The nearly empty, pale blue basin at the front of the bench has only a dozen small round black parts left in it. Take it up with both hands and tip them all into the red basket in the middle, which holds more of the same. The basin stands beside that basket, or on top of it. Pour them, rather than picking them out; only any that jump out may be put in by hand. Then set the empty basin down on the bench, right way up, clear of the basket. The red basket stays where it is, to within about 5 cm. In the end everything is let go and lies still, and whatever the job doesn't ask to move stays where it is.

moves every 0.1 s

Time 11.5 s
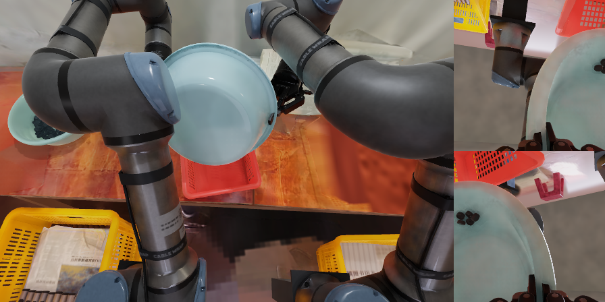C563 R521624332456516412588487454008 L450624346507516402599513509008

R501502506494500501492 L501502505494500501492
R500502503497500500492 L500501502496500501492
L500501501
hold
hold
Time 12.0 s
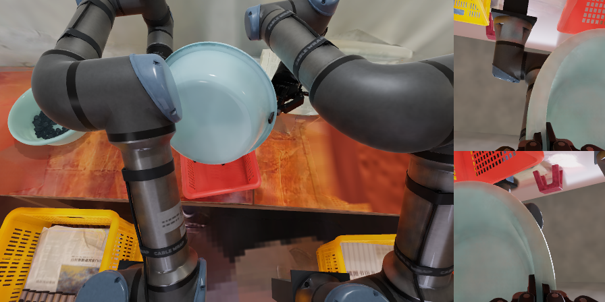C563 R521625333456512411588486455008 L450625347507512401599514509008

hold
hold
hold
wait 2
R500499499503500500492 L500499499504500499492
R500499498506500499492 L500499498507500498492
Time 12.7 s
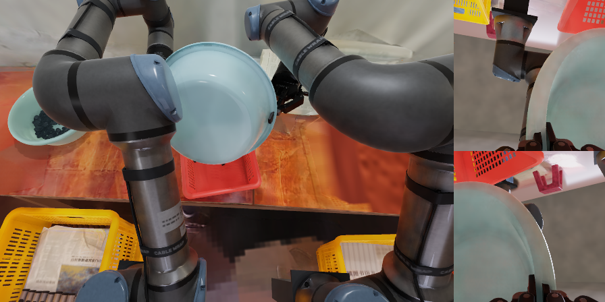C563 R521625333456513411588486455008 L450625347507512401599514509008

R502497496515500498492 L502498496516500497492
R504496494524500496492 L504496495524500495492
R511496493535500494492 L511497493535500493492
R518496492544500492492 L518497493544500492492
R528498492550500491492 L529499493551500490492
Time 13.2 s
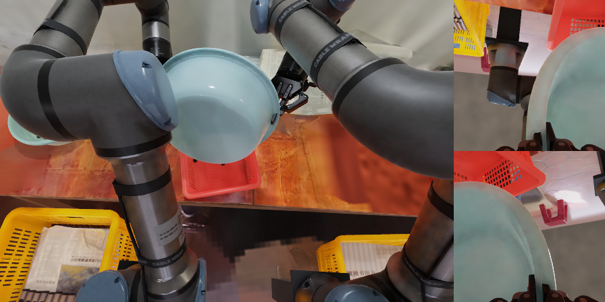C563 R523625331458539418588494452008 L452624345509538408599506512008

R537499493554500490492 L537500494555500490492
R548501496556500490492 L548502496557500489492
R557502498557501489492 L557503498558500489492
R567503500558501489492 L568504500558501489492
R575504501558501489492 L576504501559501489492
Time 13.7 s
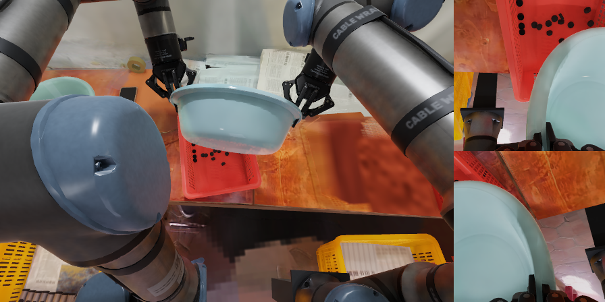C563 R538625330465582454588512454008 L467625344515582444599488510008

R585505501559501489492 L585505502559501489492
R593506502559501489492 L593505502559501489492
R601508502558500490492 L601507501557500489492
R607509502556500490492 L607508501556500488492
R610513501553500490492 L610512500553500489492
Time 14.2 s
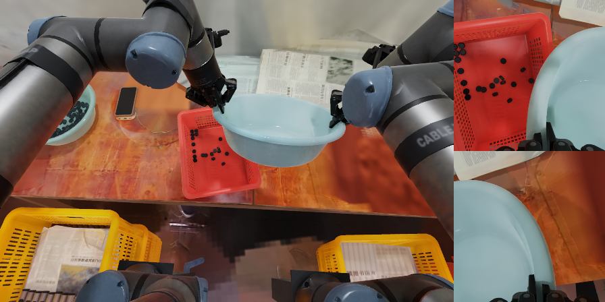C563 R566628331475596510590527466008 L495629345525597500597475498008

R612517499550500490492 L612515498550501489492
R610527497544501491492 L610524496544501490492
R607535495539501491492 L607533494539501491492
R596552493529501493492 L596550493530500493492
R585567492521500494492 L585565491522500494492
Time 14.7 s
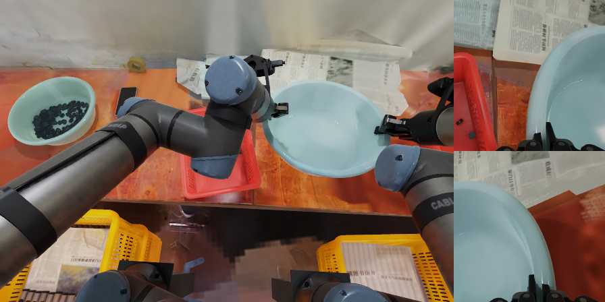C563 R598637331483584551592532479008 L527638345533585541594470484008

R566582491513500496492 L566580491514500496492
R549593491508500498492 L549590492508500497492
R532586492504500499492 L532584494504500498492
R519575494 L519574496
R510555495 L510554497
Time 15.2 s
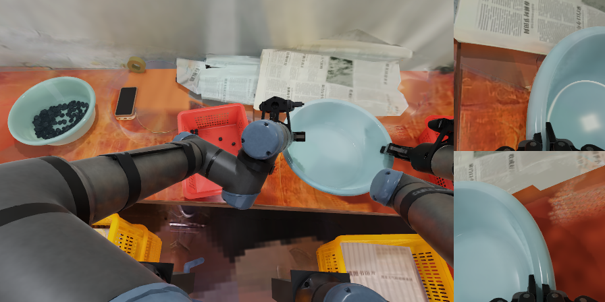C563 R613662329485580558593531481008 L542662343536580548593469482008

R504538497 L505537498
R502523497 L502522499
R500513498 L501512500
R500507498 L500505500
R500503499
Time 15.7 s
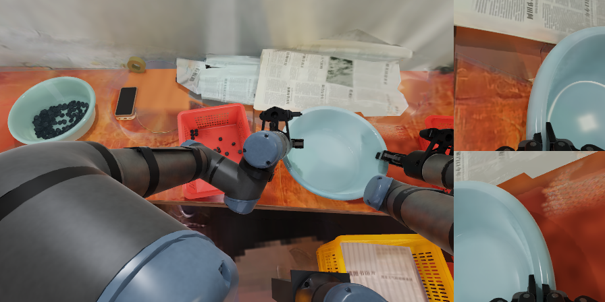C563 R614669329485580558593531481008 L543670342536580548593469482008

hold
hold
hold
R500501499500500500540 L500499500500500500540
R500500499500500500540 L500499500500500500540
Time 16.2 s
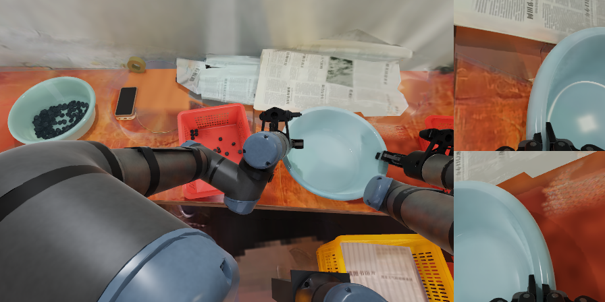C563 R614670329485580558593531481008 L543670342536580548593469482008

R500500499500500500540 L500499500500500501540
R500500499500500500540 L500499500500500501540
R500499499500500500530 L499499500500500500530
R500499500500500500515 L500498500500500500516
R500497499 L499493498
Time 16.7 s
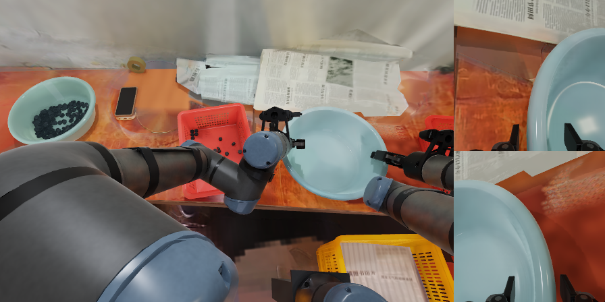C563 R614670328485580558593531481048 L542670342536580548593469482048

R500496499 L498489497
R501492496 L493473493
R502488493 L489460489
R503481490 L479441483
R504476488 L470427478498500501500
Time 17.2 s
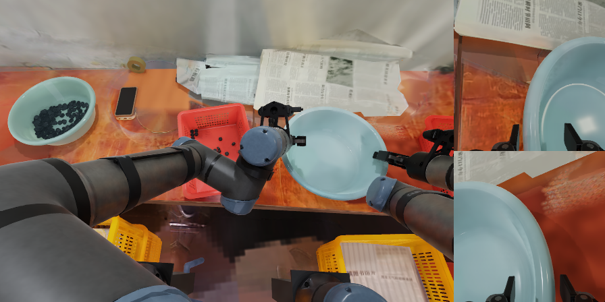C563 R614667326485580558593531481048 L540660340536580548593469482048

R504470487 L456421474492499506500
R504466488 L446419471485498511500
R503463489 L434424471477497518500
R503461491 L425430470470497523500
R502459493 L414440471467496525500
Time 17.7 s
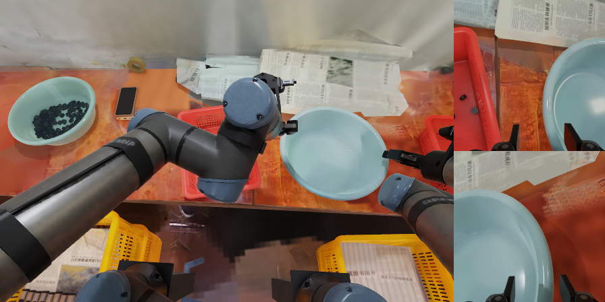C563 R615657323485580558593531481048 L524637333524591534597479488048

R501459496 L406448471466496526500
R501462498 L407459474471497521500
R500465500 L412469477477498517500
R500472501 L430479483485499511500
R500479501 L446487488491499506500
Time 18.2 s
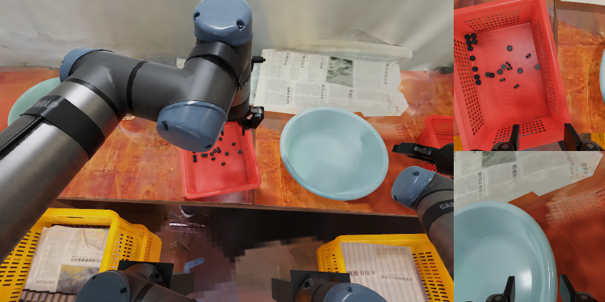C563 R615647322485580558593531481048 L498626326502600508600498494048

R500486501 L465493493495499503500
R500491501 L479496497497499502500
R500495501 L489499499
R500497501 L494500500
R500498501 L497500501
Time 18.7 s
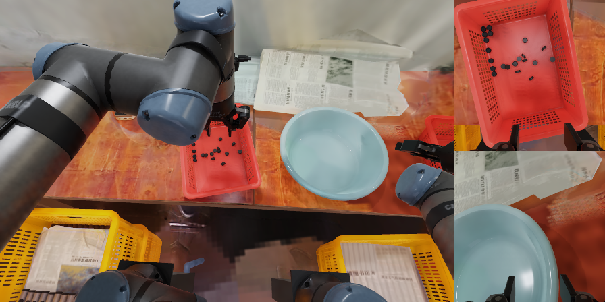C563 R615644322485580558593531481048 L491624325500600505600500495048

R500499501
hold
hold
hold
hold
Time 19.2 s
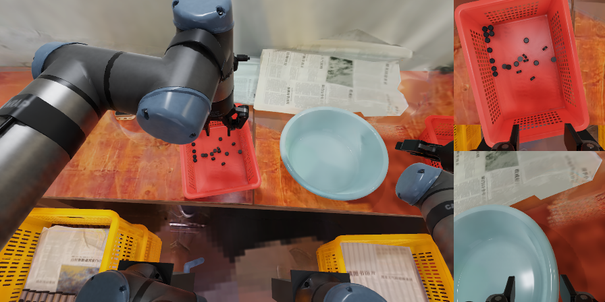C563 R615644322485580558593531481048 L491624325500600505600500495048

hold
hold
hold
hold
hold
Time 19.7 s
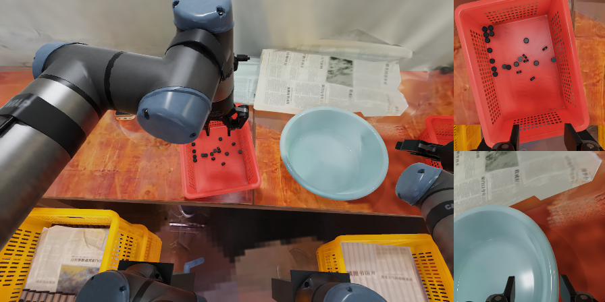C563 R615644322485580559593531481048 L491624325500600505600500495048

hold
hold
hold
hold
hold
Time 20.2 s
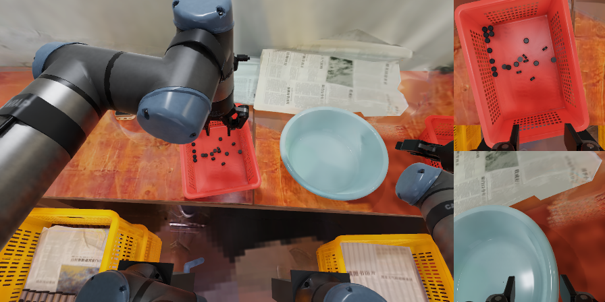C563 R615644322485580558593531481048 L491624325500600505600500495048

done
